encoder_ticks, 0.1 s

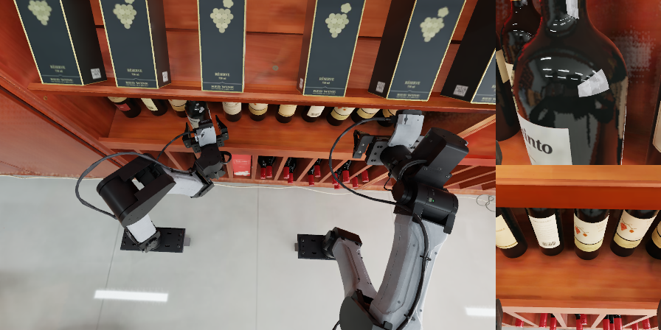R joints -17 52 65 -48 -16 -10, 277 -338 305, 84 3 -55, 3 -100 -1, 98. L joints -44 107 34 72 -64 -1, 375 148 151, 94 34 -1, 34 -94 -1, 97. Camera -10 -14 837, 33 0 -94, 5 -100 1
1849,2635,2783,1507,1863,1930,98,1546,3264,2435,2862,1324,2041,97

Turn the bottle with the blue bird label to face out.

1849,2635,2783,1507,1863,1930,98,1609,3190,2339,2904,1546,2055,98
